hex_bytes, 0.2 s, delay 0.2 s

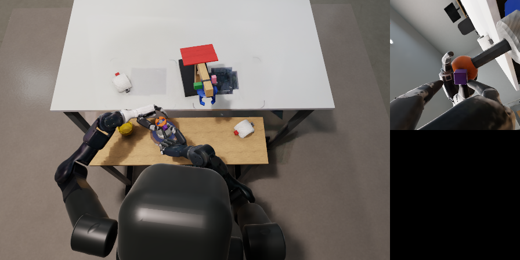R -113 978 399, -52 -13 85, -52 83 -19, 33, tips -1 87 169, 6 141 174, -6 102 117, -26 105 118, -44 107 116. L -126 981 430, 80 51 -31, 37 -1 93, 47, tips -6 74 182, -5 141 187, 9 98 122, 27 101 123, 45 104 119. Camera 1085, 0 93 37, 100 0 0

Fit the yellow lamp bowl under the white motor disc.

7FE7F37CD80080080090D8008008008008008008008008008008008008008008008017FA8028057F97F5596800800800800800800800800800800800800800800800
